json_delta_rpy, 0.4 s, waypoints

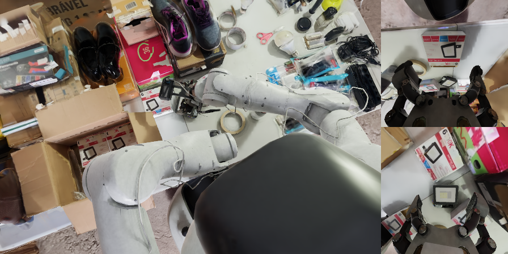R 452 -88 86, 36 35 -87, 70 -71 0, 112. L 220 -60 89, 0 0 -100, 27 96 0, 120. Camera 207 33 1069, 14 -9 -99, -55 -83 0

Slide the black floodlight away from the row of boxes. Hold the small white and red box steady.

{"right": {"position": {"x": 1.8, "y": 6.1, "z": -69.0}, "rotation": {"roll": -0.1, "pitch": 0.2, "yaw": 0.0}}, "left": {"position": {"x": 1.0, "y": -1.4, "z": -69.2}, "rotation": {"roll": 0.1, "pitch": 0.1, "yaw": -0.4}}}
